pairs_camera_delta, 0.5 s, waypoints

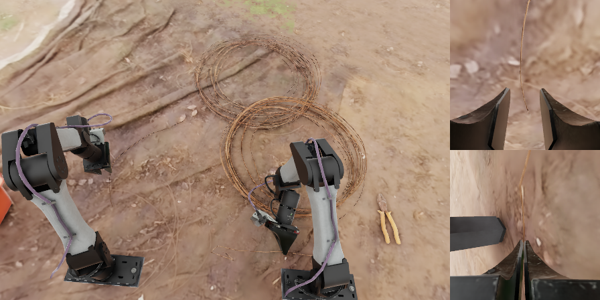R 199 340 881, -33 94 -10, -33 -2 94, 1. L -458 76 986, -2 29 96, 99 -15 7, 36. Camera 1157, 3 -55 -84

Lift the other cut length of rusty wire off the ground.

R: position x=-18 y=+6 z=-32 rotation rx=-9.8 ry=-0.2 rz=+3.3 grip=-1 | L: position x=+0 y=-1 z=+0 grip=-1
